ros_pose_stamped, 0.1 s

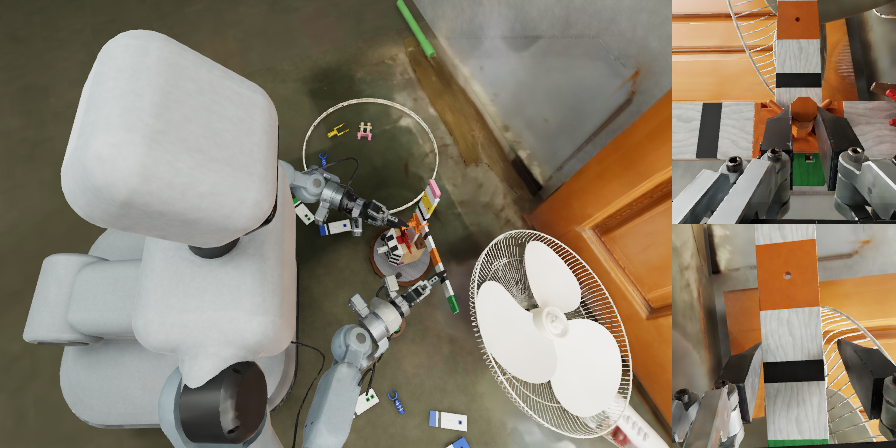R 437 56 315, 82 57 -6, 7 -1 100, 51. L 360 198 311, 90 -44 0, 0 0 -100, 14. Camera 159 -190 1290, 1 38 -93, 100 -3 0
right_pose: {position: {x: 0.4369, y: 0.0563, z: 0.3149}, orientation: {x: 0.350, y: 0.636, z: 0.617, w: 0.303}}
right_gripper: {position: 0.0511}
left_pose: {position: {x: 0.3600, y: 0.1983, z: 0.3108}, orientation: {x: -0.372, y: 0.601, z: -0.601, w: 0.373}}
left_gripper: {position: 0.0145}

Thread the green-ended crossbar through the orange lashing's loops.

right_pose: {position: {x: 0.4442, y: 0.0545, z: 0.3113}, orientation: {x: 0.291, y: 0.655, z: 0.643, w: 0.269}}
right_gripper: {position: 0.0517}
left_pose: {position: {x: 0.3600, y: 0.1984, z: 0.3108}, orientation: {x: -0.372, y: 0.601, z: -0.601, w: 0.373}}
left_gripper: {position: 0.0000}
